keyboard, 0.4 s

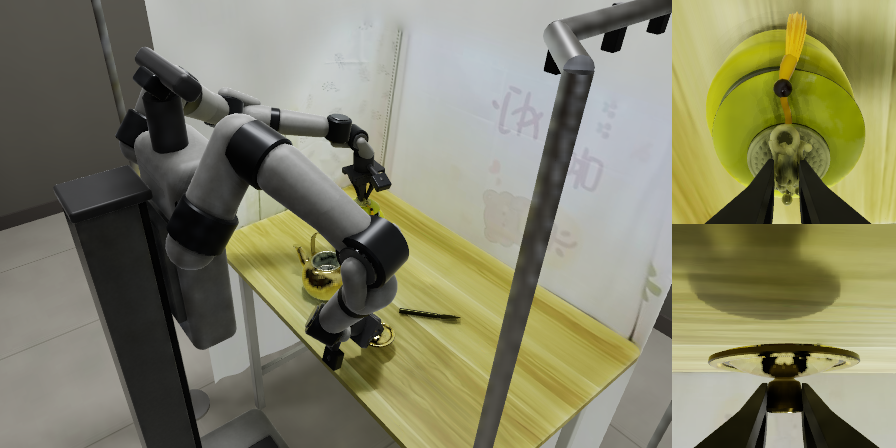R 90 885 882, 57 67 47, -64 0 77, 18. L 75 805 1313, 1 100 -1, -88 0 -47, 14. Camera 945, 0 56 83, 100 0 0

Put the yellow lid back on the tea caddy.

R> x18 L> d3 f11 w4 x14
